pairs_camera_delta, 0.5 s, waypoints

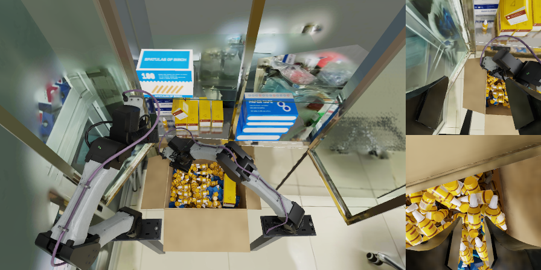R -99 178 1164, -34 43 83, 27 -80 53, 33. L -219 -15 789, -2 -39 92, 100 1 3, 87. Camera 958, 0 -55 -83

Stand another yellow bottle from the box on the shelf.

R: position x=+8 y=+26 z=+27 rotation rx=-1.9 ry=+1.5 rz=-2.5 grip=-1 | L: position x=+0 y=+0 z=+0
